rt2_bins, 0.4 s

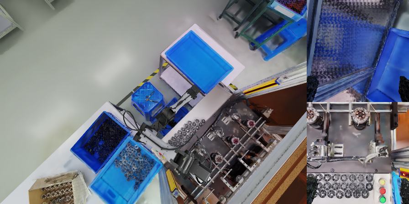R 279 -170 312, 49 -1 -87, -1 -100 0, 94. L 94 -53 -249, 64 -21 -74, -76 -26 -60, 94. Camera -31 -166 1075, -13 12 -98, 69 73 0

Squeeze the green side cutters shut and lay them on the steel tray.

0 128 128 128 128 128 128 0 92 134 135 135 146 113 0
